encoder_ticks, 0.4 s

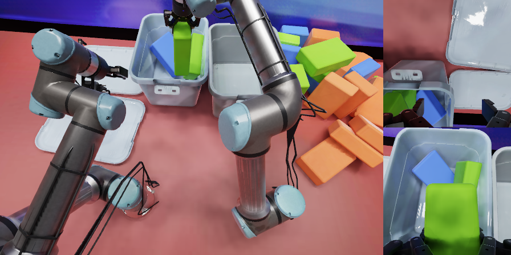R joints 115 -58 37 -83 -91 -161, 626 128 435, 24 8 -97, 11 -99 -6, 68. L joints 72 -127 111 -103 -82 -15, 371 365 428, 51 -1 -86, 1 100 -1, 88. Camera -134 49 999, 47 2 -88, 5 -100 0
3357,1382,2473,1099,1009,218,68,2869,598,3314,871,1116,1875,88

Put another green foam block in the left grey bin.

3412,1406,2596,962,952,303,28,2869,598,3314,871,1116,1875,88
